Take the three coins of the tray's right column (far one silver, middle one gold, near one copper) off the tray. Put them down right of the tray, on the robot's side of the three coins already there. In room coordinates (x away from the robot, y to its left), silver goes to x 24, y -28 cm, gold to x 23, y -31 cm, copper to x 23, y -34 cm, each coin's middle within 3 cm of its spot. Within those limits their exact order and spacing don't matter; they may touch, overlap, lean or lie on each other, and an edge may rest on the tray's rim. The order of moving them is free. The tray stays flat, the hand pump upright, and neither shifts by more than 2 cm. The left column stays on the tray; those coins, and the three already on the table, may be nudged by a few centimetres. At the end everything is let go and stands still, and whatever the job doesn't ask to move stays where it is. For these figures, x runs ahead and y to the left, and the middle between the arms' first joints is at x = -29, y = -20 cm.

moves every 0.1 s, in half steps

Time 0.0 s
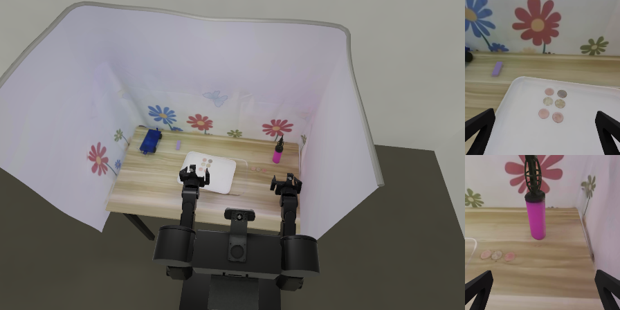C559 R568801397505538593600502494099e570811280 L456797407507533594600500493099e437811291

L502500504494504504460
L507498510490510507460
L506490522487518513460
L504488528481524519471
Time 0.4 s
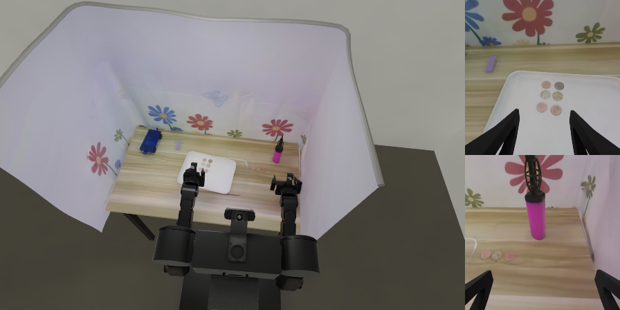C559 R568801397505538593600502494099e570811280 L457798408513544589599504484044e432810297

L504490534474530526487
L507494536468536528500
L505492540468538530500
L499496540466536533500
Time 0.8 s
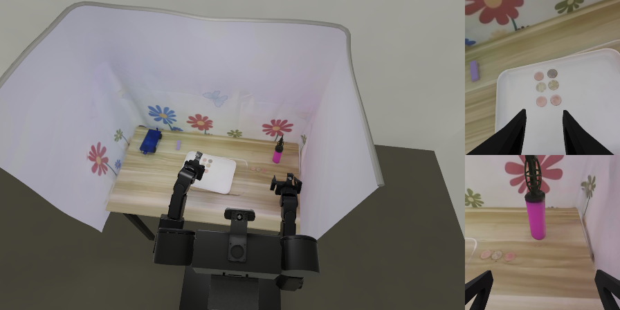C559 R568801397505538593600502494099e570811280 L459798413523567570589515456035e419802315

L501506536464534533500
L503512536464534531500
L502518532462536531500e451416602
L498524528462536533500e453406602
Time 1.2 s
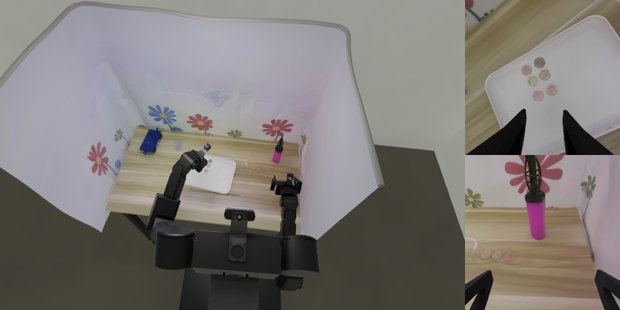C559 R568801397505538593600502494099e570811280 L462800418524587543569516430035e411788336

L486528525463536537500
L494532523460534531500
L489538521461534537500e475354604
L479538520463534539500e501354602
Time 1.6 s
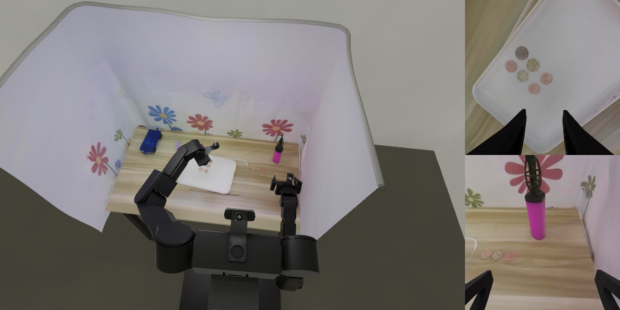C559 R568801397505538593600502494099e570811280 L464805420513598512544505410035e406766355

L475552518472524532500
L481568515480514524500
L500584502487504511500e536490527
L522578500494502502500e534492524
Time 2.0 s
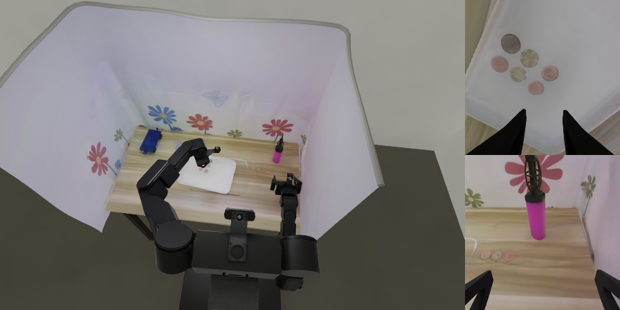C559 R568801397505538593600502494099e570811280 L461818422501600500535499406035e410756364

L512554501498504504500
L508540505
L516532501
L518528497e519492513
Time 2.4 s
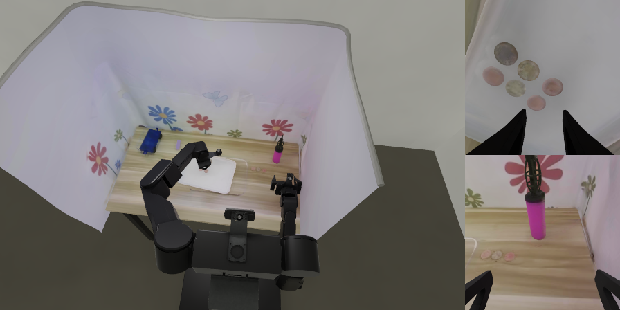C559 R568801397505538593600502494099e570811280 L463825423501600501535500406035e414756366

L516526493e515488513
L506516498
L507500508
L511498507
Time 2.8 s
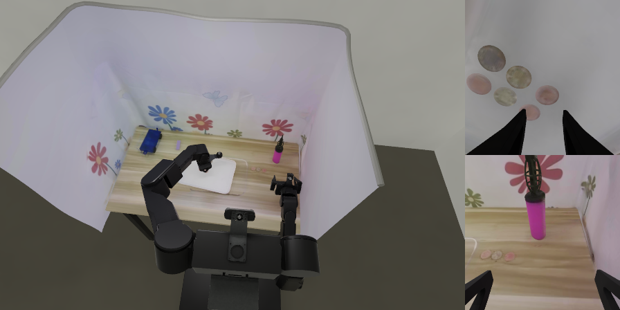C559 R568801397505538593600502494099e570811280 L462829422500600499535499406035e415755367

L512500503
L512498501e509490509
L510498501e507490508
L508496503
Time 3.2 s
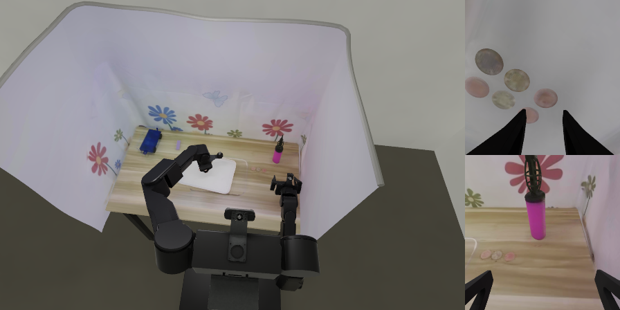C559 R568801397505538593600502494099e570811280 L463829422500600499535499406035e415755367

L508494503
L508496503
L506496504
L504498502
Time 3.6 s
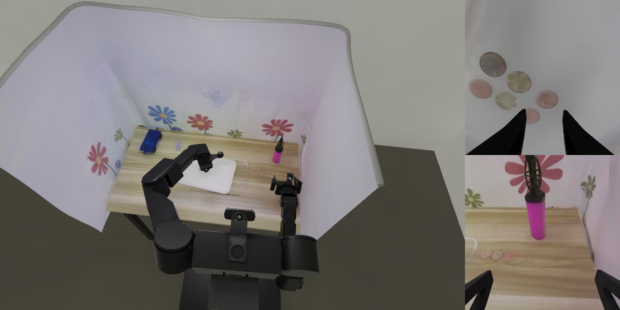C559 R568801397505538593600502494099e570811280 L464828422500600500535500406035e416754368

hold
hold
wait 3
L502512498
L502520498
